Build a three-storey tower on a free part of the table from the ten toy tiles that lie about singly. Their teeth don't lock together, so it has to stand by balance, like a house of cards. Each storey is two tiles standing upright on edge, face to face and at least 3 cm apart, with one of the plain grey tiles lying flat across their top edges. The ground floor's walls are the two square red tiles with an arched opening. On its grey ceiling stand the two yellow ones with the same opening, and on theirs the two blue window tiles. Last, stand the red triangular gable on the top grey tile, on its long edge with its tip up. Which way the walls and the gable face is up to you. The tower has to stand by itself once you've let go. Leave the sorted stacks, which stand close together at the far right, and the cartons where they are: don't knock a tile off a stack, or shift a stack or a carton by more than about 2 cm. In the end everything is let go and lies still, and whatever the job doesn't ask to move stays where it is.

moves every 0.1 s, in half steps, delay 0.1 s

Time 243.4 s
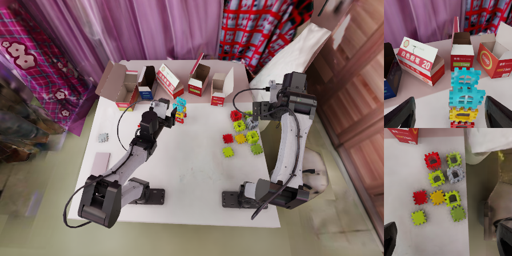C562 R574664354502590544600499497098 L473687379530529591595499469069

L424566468459490512500
L416556469462490513500
L440534474471494509500
L443528475473496508500
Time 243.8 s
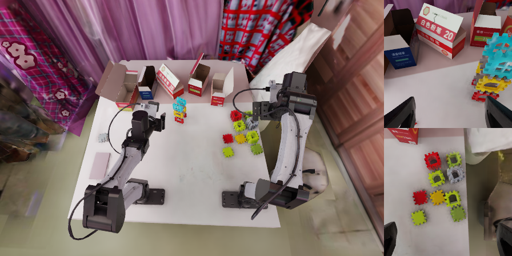C562 R574664354502590544600499497098 L460696376519546587598499479069

L440530474472496506500
L421532474468492507500
L443528475475496507500
L447534475471496504500
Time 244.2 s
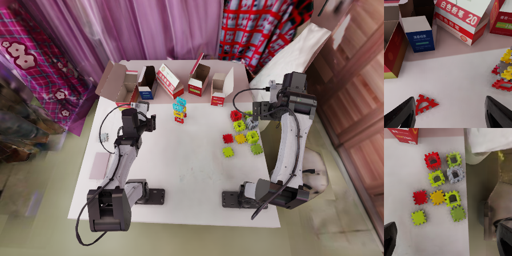C562 R574664354502590544600499497098 L448698374511556582599499487069

L444538472470496502500
L424538472466492502500
L445530474475496502500
L449528474474498501500
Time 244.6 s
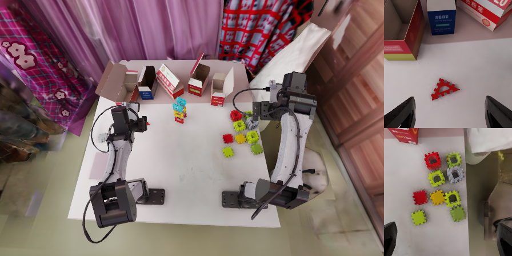C562 R574664354502590544600499497098 L436702373504566575600500495069

L446532472471496500500
L427534473467492499500
L447528475473496499500
L450528472473496499500
